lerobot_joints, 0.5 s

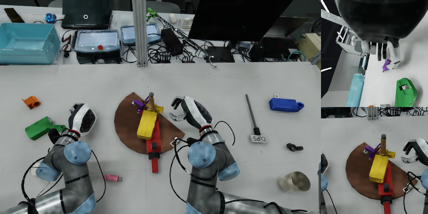R joints 24 -57 98 -223 -38 -53, 588 -145 127, 27 88 -39, 96 -28 4, 35, tips -29 110 191, -30 160 192, -52 159 185, -19 106 114, -62 116 85. L joints -25 -124 -85 38 47 160, 632 325 23, 29 40 -87, -81 58 0, 35, tips -66 -103 177, -64 -158 180, -84 -159 173, -37 -102 119, -79 -117 77. Camera 186 -29 844, 50 -7 -86, -6 -100 5
{"right_j1.pos": 23.6, "right_j2.pos": -56.9, "right_j3.pos": 97.5, "right_j4.pos": -222.7, "right_j5.pos": -38.2, "right_j6.pos": -52.7, "right_grip.pos": 34, "right_thumb_x.pos": -29.4, "right_thumb_y.pos": 110.5, "right_thumb_z.pos": 190.9, "right_index_x.pos": -30.1, "right_index_y.pos": 160.4, "right_index_z.pos": 192.1, "right_middle_x.pos": -51.5, "right_middle_y.pos": 159.3, "right_middle_z.pos": 185.0, "right_ring_x.pos": -18.6, "right_ring_y.pos": 106.0, "right_ring_z.pos": 113.9, "right_little_x.pos": -62.2, "right_little_y.pos": 116.1, "right_little_z.pos": 84.8, "left_j1.pos": -24.9, "left_j2.pos": -123.8, "left_j3.pos": -85.0, "left_j4.pos": 38.1, "left_j5.pos": 47.1, "left_j6.pos": 160.0, "left_grip.pos": 33, "left_thumb_x.pos": -66.1, "left_thumb_y.pos": -103.3, "left_thumb_z.pos": 177.3, "left_index_x.pos": -64.0, "left_index_y.pos": -158.4, "left_index_z.pos": 180.1, "left_middle_x.pos": -83.7, "left_middle_y.pos": -159.0, "left_middle_z.pos": 172.9, "left_ring_x.pos": -37.0, "left_ring_y.pos": -101.9, "left_ring_z.pos": 119.1, "left_little_x.pos": -79.5, "left_little_y.pos": -117.0, "left_little_z.pos": 76.9}

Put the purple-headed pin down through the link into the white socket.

{"right_j1.pos": 23.6, "right_j2.pos": -56.9, "right_j3.pos": 97.5, "right_j4.pos": -222.7, "right_j5.pos": -38.2, "right_j6.pos": -52.7, "right_grip.pos": 38, "right_thumb_x.pos": -29.5, "right_thumb_y.pos": 111.3, "right_thumb_z.pos": 190.4, "right_index_x.pos": -30.1, "right_index_y.pos": 160.4, "right_index_z.pos": 192.1, "right_middle_x.pos": -51.5, "right_middle_y.pos": 159.2, "right_middle_z.pos": 184.9, "right_ring_x.pos": -18.5, "right_ring_y.pos": 106.1, "right_ring_z.pos": 113.8, "right_little_x.pos": -62.2, "right_little_y.pos": 116.1, "right_little_z.pos": 84.7, "left_j1.pos": -24.9, "left_j2.pos": -123.9, "left_j3.pos": -84.1, "left_j4.pos": 37.3, "left_j5.pos": 47.1, "left_j6.pos": 160.2, "left_grip.pos": 31, "left_thumb_x.pos": -66.1, "left_thumb_y.pos": -103.8, "left_thumb_z.pos": 177.0, "left_index_x.pos": -63.9, "left_index_y.pos": -157.9, "left_index_z.pos": 179.9, "left_middle_x.pos": -83.7, "left_middle_y.pos": -159.0, "left_middle_z.pos": 172.9, "left_ring_x.pos": -36.8, "left_ring_y.pos": -102.0, "left_ring_z.pos": 118.9, "left_little_x.pos": -79.5, "left_little_y.pos": -117.0, "left_little_z.pos": 76.9}
